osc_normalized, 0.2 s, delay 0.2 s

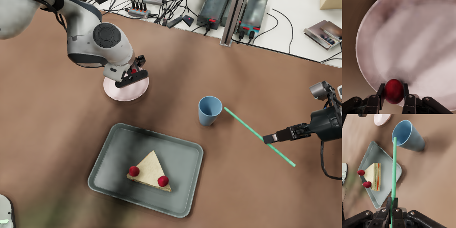R 453 -196 195, -22 66 -72, 54 -53 -66, 4. L 664 336 25, 39 12 -91, -63 76 -17, 32. Camera 159 -18 754, 44 16 -88, 34 -94 0

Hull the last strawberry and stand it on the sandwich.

[0.000, 0.000, 0.000, 0.000, 0.000, 0.000, 1.00, 0.000, 0.000, 0.000, -0.006, -0.002, 0.001, 0.99]
